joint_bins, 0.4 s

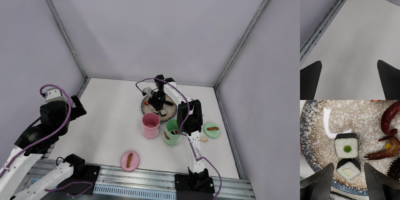R joints 24 133 119 -64 -14 -52, 434 -90 80, 8 32 -94, 97 -23 0, 49. L joints -19 36 52 -41 -42 -22, 225 337 297, 85 41 -32, 45 -89 7, 89. Camera -113 -68 834, 62 4 -78, 9 -100 2

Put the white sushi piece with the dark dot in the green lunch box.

128 129 130 127 128 127 140 128 128 128 128 128 128 255
